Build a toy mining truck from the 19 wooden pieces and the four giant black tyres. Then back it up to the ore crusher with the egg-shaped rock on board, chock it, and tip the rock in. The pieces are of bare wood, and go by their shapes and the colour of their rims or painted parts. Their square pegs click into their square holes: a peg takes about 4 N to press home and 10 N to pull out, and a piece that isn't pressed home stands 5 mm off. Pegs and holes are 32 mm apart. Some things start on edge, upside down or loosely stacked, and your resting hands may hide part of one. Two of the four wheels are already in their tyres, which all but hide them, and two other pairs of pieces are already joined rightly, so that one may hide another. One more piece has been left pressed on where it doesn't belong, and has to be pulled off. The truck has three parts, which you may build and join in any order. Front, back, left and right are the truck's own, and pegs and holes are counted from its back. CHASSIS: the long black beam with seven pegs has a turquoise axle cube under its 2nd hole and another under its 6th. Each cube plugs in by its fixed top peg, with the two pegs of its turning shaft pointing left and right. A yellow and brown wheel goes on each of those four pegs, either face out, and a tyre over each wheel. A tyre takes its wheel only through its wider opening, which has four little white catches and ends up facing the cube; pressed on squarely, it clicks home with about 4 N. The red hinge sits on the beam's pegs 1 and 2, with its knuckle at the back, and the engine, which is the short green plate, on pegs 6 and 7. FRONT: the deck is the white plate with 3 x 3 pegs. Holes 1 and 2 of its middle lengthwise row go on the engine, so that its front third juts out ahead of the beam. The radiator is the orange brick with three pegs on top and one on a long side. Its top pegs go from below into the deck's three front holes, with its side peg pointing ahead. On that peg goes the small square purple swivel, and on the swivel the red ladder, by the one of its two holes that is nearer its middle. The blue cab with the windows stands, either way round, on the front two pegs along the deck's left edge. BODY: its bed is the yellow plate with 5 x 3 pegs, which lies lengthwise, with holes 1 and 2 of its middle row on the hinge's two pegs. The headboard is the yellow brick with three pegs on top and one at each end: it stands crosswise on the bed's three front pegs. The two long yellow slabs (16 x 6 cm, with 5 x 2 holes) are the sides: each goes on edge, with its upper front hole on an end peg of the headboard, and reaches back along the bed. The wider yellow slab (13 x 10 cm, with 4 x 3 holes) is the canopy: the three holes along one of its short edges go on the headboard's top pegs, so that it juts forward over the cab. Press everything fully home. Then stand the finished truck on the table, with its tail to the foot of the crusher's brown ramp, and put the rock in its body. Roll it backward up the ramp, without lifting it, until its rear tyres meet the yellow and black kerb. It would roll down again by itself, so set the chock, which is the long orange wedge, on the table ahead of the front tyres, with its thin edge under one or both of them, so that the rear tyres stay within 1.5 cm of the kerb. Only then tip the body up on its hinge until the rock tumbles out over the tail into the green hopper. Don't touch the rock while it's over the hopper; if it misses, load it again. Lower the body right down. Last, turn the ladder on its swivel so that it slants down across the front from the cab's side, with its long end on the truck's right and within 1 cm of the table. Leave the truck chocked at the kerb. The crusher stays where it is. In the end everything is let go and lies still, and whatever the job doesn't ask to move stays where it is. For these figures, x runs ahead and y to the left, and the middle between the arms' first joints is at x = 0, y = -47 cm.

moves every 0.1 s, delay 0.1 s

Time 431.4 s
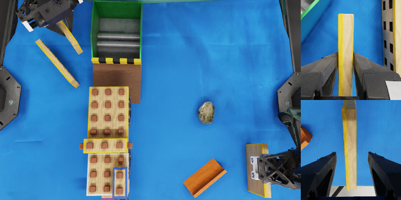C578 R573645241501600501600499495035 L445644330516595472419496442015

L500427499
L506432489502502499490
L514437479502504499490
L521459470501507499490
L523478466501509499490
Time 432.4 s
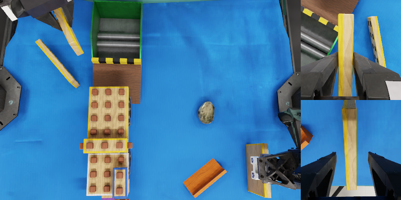C578 R572645241501600501600499495035 L458616312512595471410497456015

L519499475500506499490
L520498474500505499490
L522498473500506499490
L526498467500508499490
L520497474500506499490
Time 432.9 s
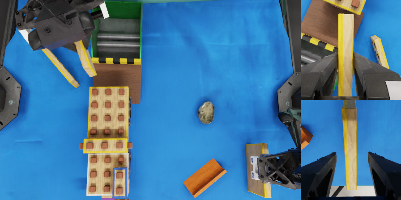C578 R572645241501600501600499495035 L468616300509595470406498467015

L520497475500505499490
L521497473500506499490
L525498467500508499490
L519497473500506499490
L519497474500506499490
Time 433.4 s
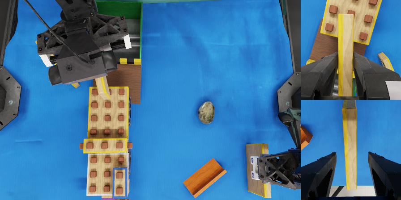C578 R572645241501600501600499495035 L476616287505595469403498478015

L521497472500506499490
L524497467500507499490
L519496473500506499490
L518496474499506499490
L521496473499506498490
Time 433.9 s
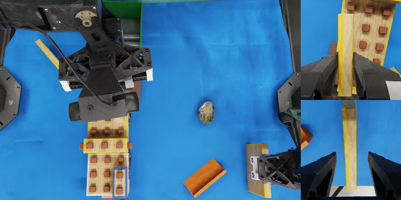C578 R572645241501600501600499495035 L485616276502595469401498487015

L525495467499507498490
L518494472499506498490
L514506476499504498490
L514517481499503498490
L514523482500503499490
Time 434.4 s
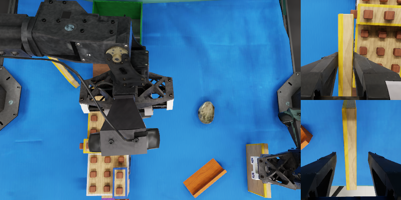C578 R573645241501600501600499495035 L494621265501595468400499496015

L508523488
L502520493
L499518498
L498513499
L498511500
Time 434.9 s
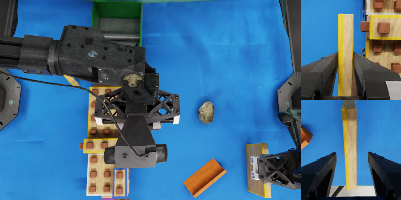C578 R573645241501600501600499495035 L496630262501595468400500498015

L497510499
L497508499
L498507499
L497508499
L497508500
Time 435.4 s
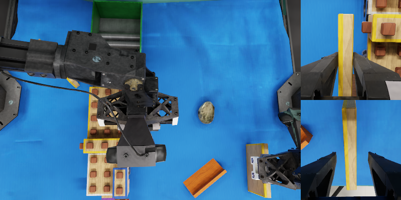C578 R573645241501600501600499495035 L496634262501595468400500498015

L498506500
L497502499
L497500498
L497499500
L497498499
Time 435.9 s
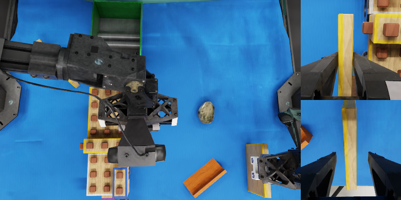C578 R573645241501600501600499495035 L496637262500595468400500498015

L497498499
L497498498
L497499500
L497498500
L497498499
L498497499
L498499499
L497498499
L497498500
L497498500
L497498499
L498498499
L498498500
L497498499
L497498499
L496499498
L494499499499500500490
L494499498
L495497499
L497495499
L497494499
L498494499
L497494498
L498494499
L497495499
L497494500
L498494499
L498494500
L498494499
L497494499
L497494499
L497496500
L498495500
L497493501
L495491500
L496491500
L496491499
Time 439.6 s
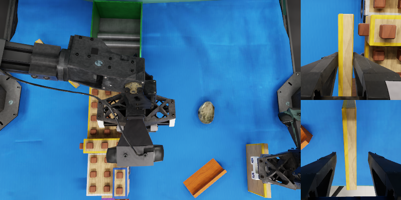C578 R573645241501600501600499495035 L495637262499595467400498498015

L497492500
L497491499
L498492499
L498492500
L498492500
L498492500
L498492500
L498492500
L497493500
L497492499
L497493499
L498492500
L498492500
L498492500
L498492500
L498492499
L497491500500500500490
L494491500
L493491502
L492491502
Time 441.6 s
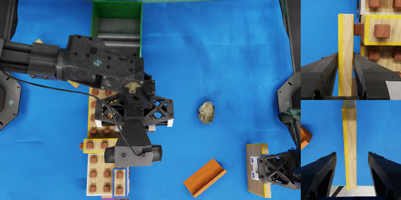C578 R573645241501600501600499495035 L493637262497595467400497499015

L491492501
L493492500
L496491501
L497494501
L496496501
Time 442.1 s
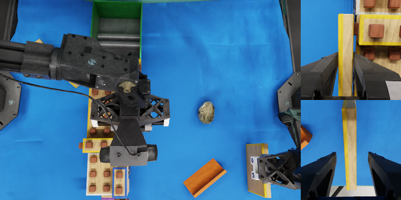C578 R573645241501600501600499495035 L492637262498595468400497498015

L497496501500500499490
L496497500
L496500501500500501490
L496500501
L496500501
L495500501
L496501501
L497499501
L496501501
L496501501
L495500501
L496500502
L496499501
L496501502
L496500502
L496500501
L496499501
L496500502
L496500502
L497499502
L497501501
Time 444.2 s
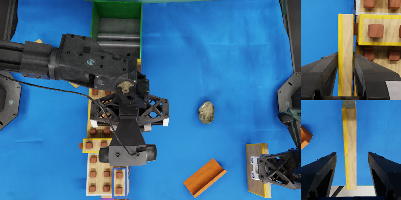C578 R573645241501600501600499495035 L491637262498594467400497498015

L499499501
L498500501
L498500501
L498500501
hold
hold
hold
L498500501
L498499501
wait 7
L500500500500500501514
L499501500500500501508
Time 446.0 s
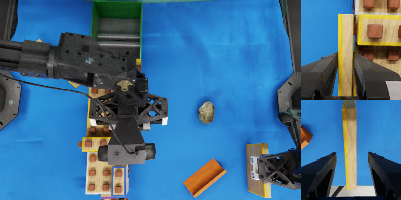C578 R573645241501600501600499495035 L491637263497595468400497498017

hold
L503499498
L502500498
L502500499
L503495499
L503490499
L502491498500499499537
L504492499500499499537
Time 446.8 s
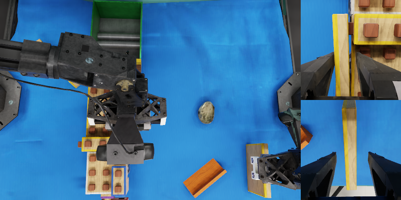C578 R573645241501600501600499495035 L489637263494595468400494499036

L506492498499499497523
L507492498499498497505
L508492498499498496500
L508492497499498496500
L508492497499498496500
L503495498500499495500
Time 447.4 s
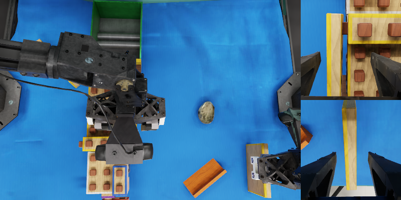C578 R573645241501600501600499495035 L489637263494595468400493500059

L500497499500500493500
L498499500500500493500
L500501498500500495500
L503503497500499497500
L504504497
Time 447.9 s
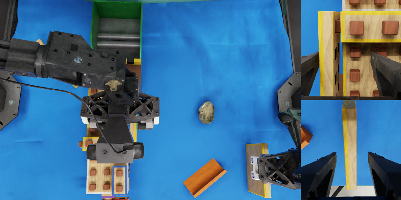C578 R573645241501600501600499495035 L487638264498595469400498500059

L505506498
L505506498
L506503498
L505501497
L505500498
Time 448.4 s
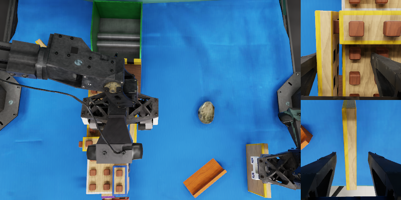C578 R573645241501600501600499495035 L487640264499595469400499500059

L506501498
L505500497
L505501498
L505501497
L505500497
L505500497
L505500497
L505501498
L505501498
L505500497
L505500497
L505499497
L505499498
L504499498
L504498498
L505498498
L505499498
L505497497
L504498498
L505499498
L504498498
L505498498
L505498497
L505499498
L505499499
L504498498
L505499498
L505498498
L505498498
L507498498498498499486
L507499498498497499486
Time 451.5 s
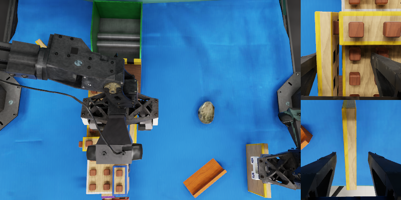C578 R573645241501600501600499495035 L487640263499595469400499500050

L507499498498497499468
L507499498499498499475
L505500498499499499481
L506499499499499499481
L506499499499498499481
L505499498499499495490
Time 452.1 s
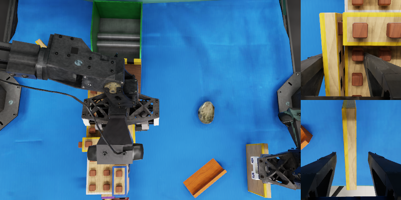C578 R573645241501600501600499495035 L488639263500595469400500500041

L505499499499498491490
L505499499500498496484
L506499499500499503484
L506500500500499508484
L506498500499499510490
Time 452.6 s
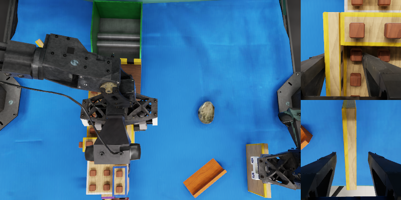C578 R573645241501600501600499495035 L488640263498595468400498499038

L506498500499499502490
L504498500500499495490
L505497500500498494490
L504498500499498496490
L505498500
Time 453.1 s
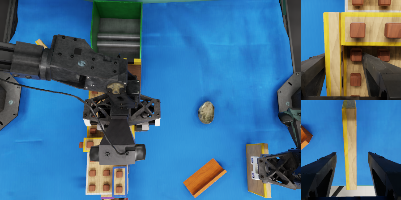C578 R573645241501600501600499495035 L488640263499595468400498499038

L505498500
L505498500
L505499500
L505498500
L505498501
L505498500
L504498500
L504499501
L503499502
